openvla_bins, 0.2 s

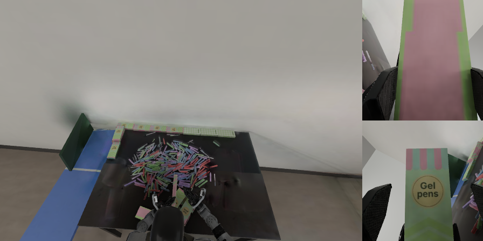R 20 398 895, -68 -71 20, 0 27 96, 81. L -43 437 885, 76 -62 18, 2 -26 -97, 64. Camera 1113, 3 -69 -73

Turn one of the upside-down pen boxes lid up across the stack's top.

129 129 127 127 129 133 255 127 128 128 128 128 128 148
